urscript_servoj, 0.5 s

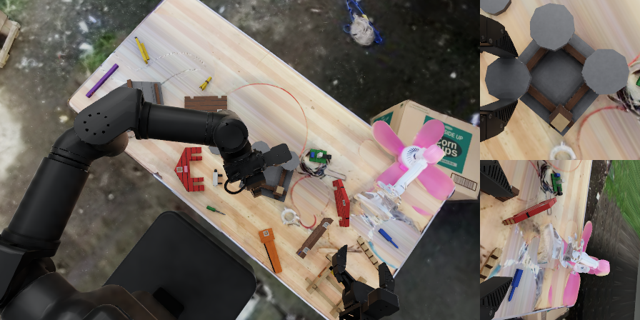R joints 5 -14 -21 -138 12 75 48, 473 -354 131, 76 19 -61, 23 -97 -2, 108. L joints -90 22 -102 -76 150 61 58, 441 27 71, 1 -1 -100, -51 -86 1, 63. Camera 342 -12 985, 14 11 -98, 62 -78 0
servoj([0.0879, -0.2418, -0.3734, -2.4080, 0.2012, 1.3077, 0.8413]) # right
rq_move(0) # right
servoj([-1.5764, 0.3805, -1.7738, -1.3254, 2.6265, 1.0583, 1.0126]) # left
rq_move(105) # left

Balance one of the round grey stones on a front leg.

servoj([-1.5742, 0.3774, -1.7738, -1.3233, 2.6258, 1.0564, 1.0123]) # left
rq_move(55) # left
